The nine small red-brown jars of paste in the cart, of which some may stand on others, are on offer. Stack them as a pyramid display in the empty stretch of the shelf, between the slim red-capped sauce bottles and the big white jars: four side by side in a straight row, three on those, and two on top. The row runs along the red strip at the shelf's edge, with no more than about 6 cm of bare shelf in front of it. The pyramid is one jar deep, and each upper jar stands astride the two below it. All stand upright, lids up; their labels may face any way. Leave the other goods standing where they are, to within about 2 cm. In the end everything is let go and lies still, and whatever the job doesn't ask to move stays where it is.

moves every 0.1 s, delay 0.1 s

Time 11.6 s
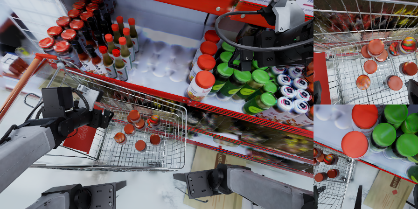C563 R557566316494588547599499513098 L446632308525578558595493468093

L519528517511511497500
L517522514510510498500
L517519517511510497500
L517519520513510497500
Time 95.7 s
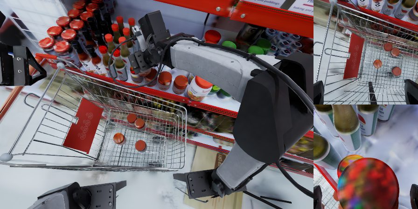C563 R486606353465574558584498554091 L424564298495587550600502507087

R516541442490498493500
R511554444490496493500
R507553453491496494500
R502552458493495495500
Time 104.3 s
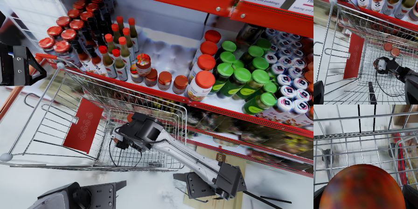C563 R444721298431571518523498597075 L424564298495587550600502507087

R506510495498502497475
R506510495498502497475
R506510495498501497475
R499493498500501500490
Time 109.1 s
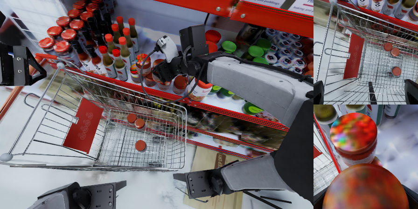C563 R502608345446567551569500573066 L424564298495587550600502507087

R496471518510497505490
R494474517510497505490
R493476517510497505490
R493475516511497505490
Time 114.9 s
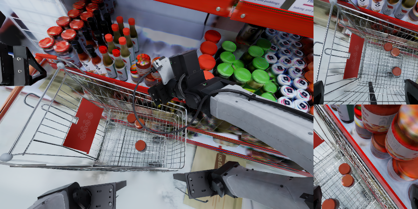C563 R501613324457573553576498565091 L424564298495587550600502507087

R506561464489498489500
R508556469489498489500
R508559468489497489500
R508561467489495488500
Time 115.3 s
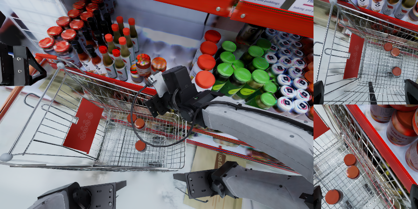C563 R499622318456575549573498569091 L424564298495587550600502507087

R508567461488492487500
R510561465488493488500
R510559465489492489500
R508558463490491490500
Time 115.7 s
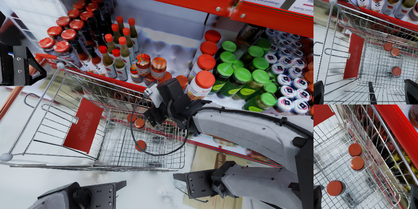C563 R497634312456579543568498573091 L424564298495587550600502507087

R506563457489488489500
R509557460489490489500
R510555462490490489500
R511555462491490490500
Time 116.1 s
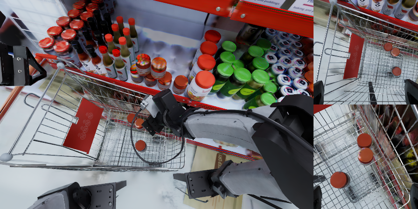C563 R495644306455582536560499580091 L424564298495587550600502507087

R511562458490489489500
R514556460490491489500
R514554462491490489500
R513553463492490490500
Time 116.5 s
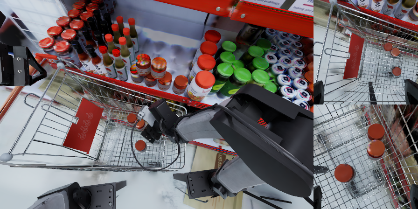C563 R493655300454584528552499585091 L424564298495587550600502507087

R514559460492488488500
R519549463492491488500
R515547467493491490500
R511548470494490491500
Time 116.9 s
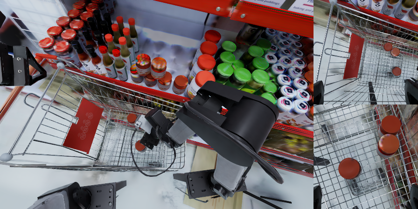C563 R490667294454586522542499591091 L424564298495587550600502507087

R509556468494489490500
R509559467494489489500
R509557469495489490500
R511554470495490490500
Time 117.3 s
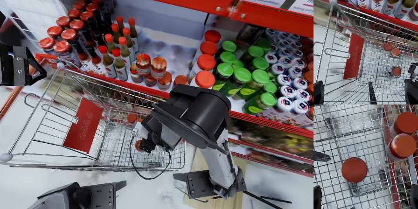C563 R487678291453587518534499594091 L424564298495587550600502507087

R515555471495492490500
R518553472494493490500
R521547473494495490500
R523542475494497489500
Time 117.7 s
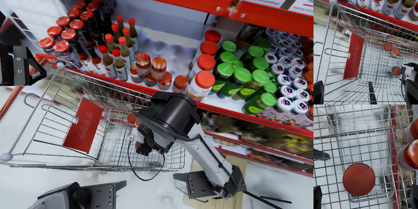C563 R482691288451586514525498597091 L424564298495587550600502507087

R524538476494497489500
R526538476494498489500
R531534476493499488500
R532532475493499488500
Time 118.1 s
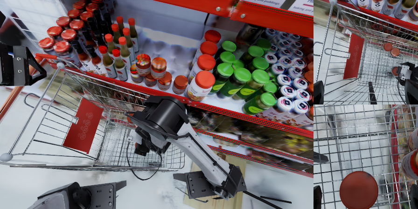C563 R479697289449585515523497597091 L424564298495587550600502507087

R531530475493499488500
R530531476493499488500
R531526478493500488500
R531520481493501489500
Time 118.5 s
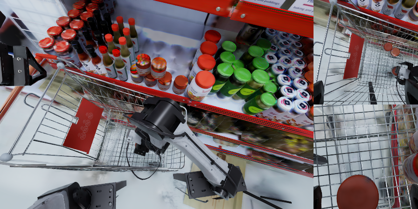C563 R477700289448584515522496597091 L424564298495587550600502507087

R532519480493501489500
R533519479493501488500
R533520478492501488500
R533520478492501488500
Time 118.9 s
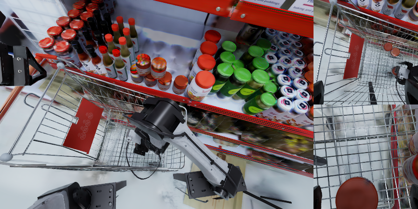C563 R477700290448584516522496597091 L424564298495587550600502507087

R533520478492501488500
R533520477492500488500
R533520477492500488500
R533520477492501488500
R533520477493501488500
R533520478493501488500
R534520478493501488500
R535521478492501487500
R535521478492501487500
R535521477492501487500
R534521477492501487500
R534521477492501487500
R535521477492501487500
R535521478492501487500
R535521477492501487500
R535521477492501487500
R534521477492501487500
R535521477492501487500
R535521477492501487500
R535521477492501487500
R535521477492501487500
R535521477492501487500
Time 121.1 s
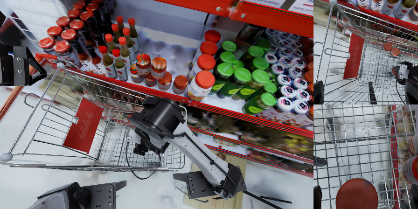C563 R476699290447584516522496597091 L424564298495587550600502507087

R532520479493501488500
R527517483494501489500
R519513490496501492500
R512508495498501495500
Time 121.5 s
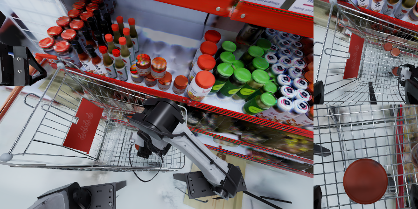C563 R482703286453588511522499598091 L424564298495587550600502507087

R509506496499501496500
R509506496499501496500
R505509500500502497500
R500511503501503498500
R499518504501503498500
R500522502501503498500
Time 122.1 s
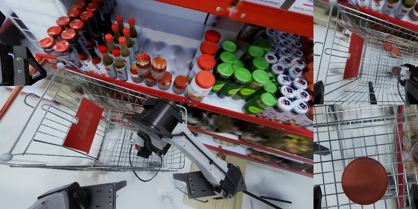C563 R482704286454588512522499597091 L424564298495587550600502507087

R501527500501502498500
R502528498
R501527498
R500525499
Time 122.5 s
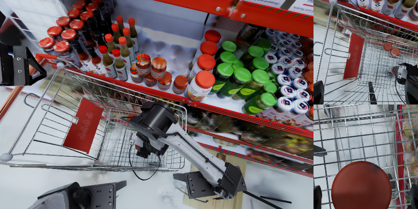C563 R481712287454588513524498597091 L424564298495587550600502507087

R500521499
R501517498
R503511497499501498460
R504507497499501498460
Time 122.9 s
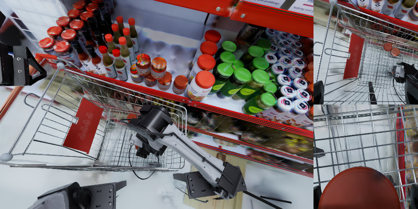C563 R480717288454588514524497597083 L424564298495587550600502507087

R505505496499501498466
R506505496499502498477
R506505496499502498477
R506505496499502498477
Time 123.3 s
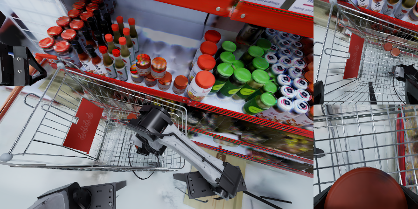C563 R479717288454588514524497597063 L424564298495587550600502507087

R504494497
R502482497500501498490
R501467504501502500490
R498453512501504502490
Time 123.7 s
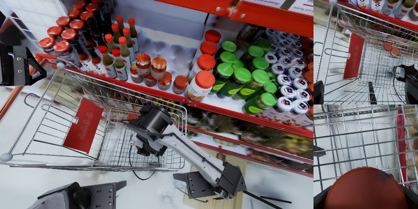C563 R482717286456589513525498597063 L424564298495587550600502507087

R491436523504506506490
R489426528505507508490
R494420531505509508490
R502421529504510507490
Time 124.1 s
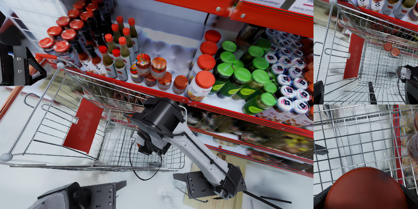C563 R484700288456589515528498596063 L424564298495587550600502507087

R509425526503510505490
R513427525502510504490
R514427525502510503490
R516426525502511503490
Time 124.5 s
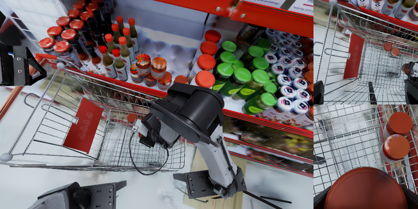C563 R487680295454586521537497593063 L424564298495587550600502507087

R516427525502511503490
R517428525501510503490
R518430526501510503490
R517429527501509503490
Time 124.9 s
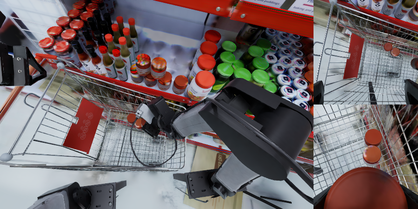C563 R492655305454583530549495587063 L424564298495587550600502507087

R516425529502509504490
R517422528502508504490
R521422529502508504490
R523424528502507504490
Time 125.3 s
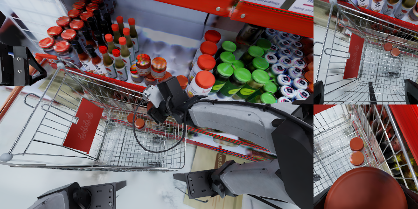C563 R498634314456582537559495580063 L424564298495587550600502507087

R526427531503507504490
R528428533503507504490
R526439533503506503490
R523448532502505503490
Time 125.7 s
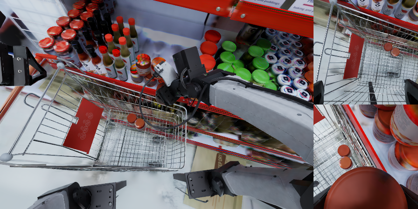C563 R508616326460581542569497572063 L424564298495587550600502507087

R519460528501503502490
R517469526501503502490
R515473524502502502490
R512472522504502503490
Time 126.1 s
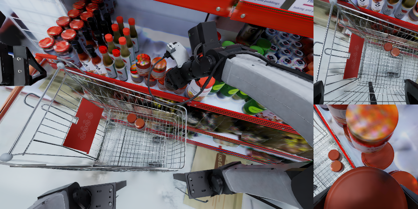C563 R516608335464582544575498567063 L424564298495587550600502507087

R505473518505500503490
R502475518506499504490
R501478518506499504490
R502480519506499503490
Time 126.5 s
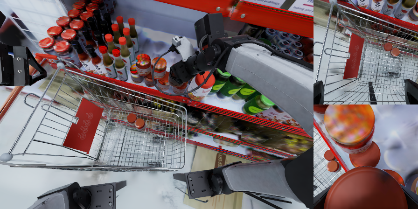C563 R519606339465583544577498564063 L424564298495587550600502507087

R502479519507500503490
R500477517507499503490
R498479516508499503490
R497481516508499503490
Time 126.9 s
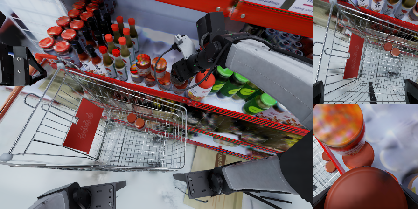C563 R521607342466584543578499563063 L424564298495587550600502507087

R497484516508498503490
R497483516509498503490
R497481516509498504490
R496479515509498504490
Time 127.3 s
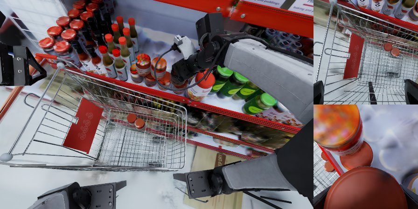C563 R521608342466584542578500563063 L424564298495587550600502507087

R496479513509498504490
R495479513509498503490
R495479512509498503490
R495479512508498503490
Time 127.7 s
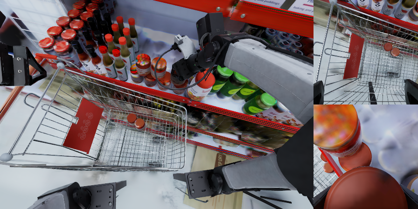C563 R522608343466584543578499563063 L424564298495587550600502507087

R496479512508498503490
R496479512508498503490
R495479512508498503490
R495479512509498503490
R496479512508498503490
R496479512508498503490
R495479512508498503490
R495478511508498503490
R496478511509498503490
R496478512509498503490
R496478512509498503490
R495478511509498503490
R496478512509498504490
R496478511509498504490
R496478511508498503490
R496479511508498503490
R496479511508499503490
R496479511508498503490
R496479511508499503490
R493485510507498503490
R490492510507497503490
R488495514508497504490
R487497518509497504490
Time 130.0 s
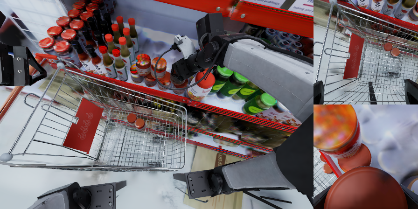C563 R521609344466583543578499563063 L424564298495587550600502507087

R486497519509497505490
R486494519509497505490
R488492517509498505490
R489490515509498504490
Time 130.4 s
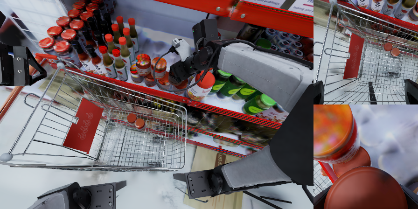C563 R520614346465583544578499563063 L424564298495587550600502507087

R490490511507498504490
R491490508506498503490
R495489505504499502529
R499488503503500501529
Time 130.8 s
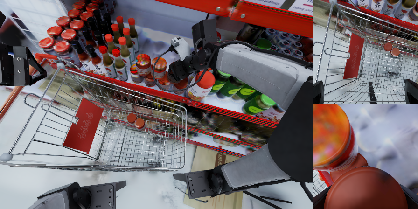C563 R519614348464581546577498563066 L424564298495587550600502507087

R499488503503500501524
R499489502
R503482497502501500500
R508475491501501500500
R508465482500503499500
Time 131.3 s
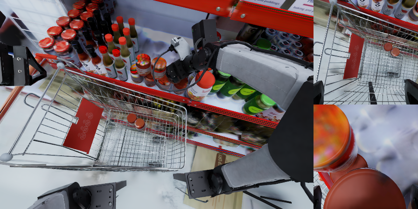C563 R519614348464581546577498563091 L424564298495587550600502507087

R507456474501505499500
R506460465501509499500
R506471457500512499500
R504487464498510499500
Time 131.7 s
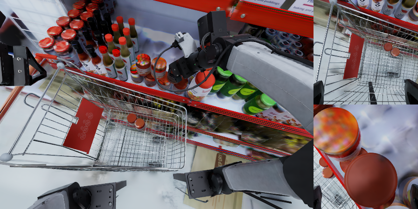C563 R521603341467580549580497560091 L424564298495587550600502507087

R499501466499513500500
R493505470502516501500
R487513469504515501500
R484512476507513502500
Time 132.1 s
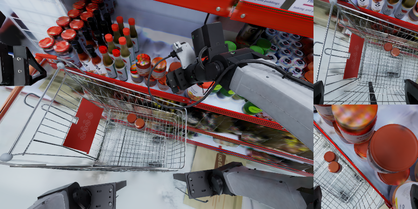C563 R518605329472582550585497553091 L424564298495587550600502507087

R485515484508512503500
R492508494507510503500
R492510498507508503500
R490513501507506502500
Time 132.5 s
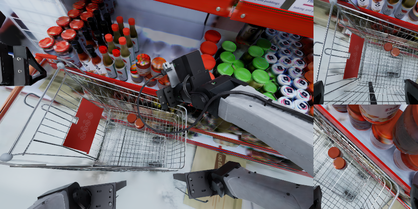C563 R513614320475582552588496548091 L424564298495587550600502507087

R486523497506503501500
R488520498505502501500
R489523500505502502500
R487525501506501502500
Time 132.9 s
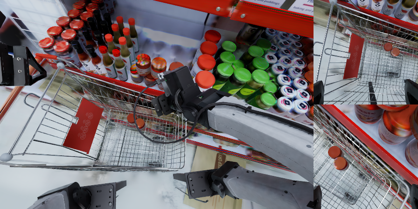C563 R509623317476581553588496547091 L424564298495587550600502507087

R483530499506499502500
R485523501506499502500
R485521504507499503500
R483521506509498504500
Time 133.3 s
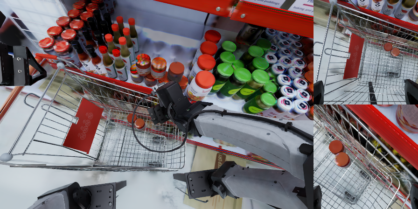C563 R506635314475581553587495550091 L424564298495587550600502507087

R481529504508497504500
R485523504507497503500
R483520507508497504500
R480519509509495505500
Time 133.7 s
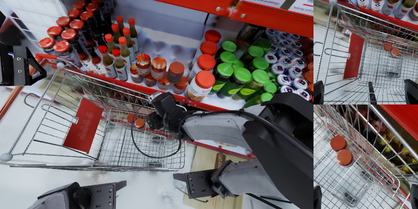C563 R503646312473581552584494553091 L424564298495587550600502507087

R478527506508493504500
R482522504507494503500
R477518507508493505500
R472517511509492507500
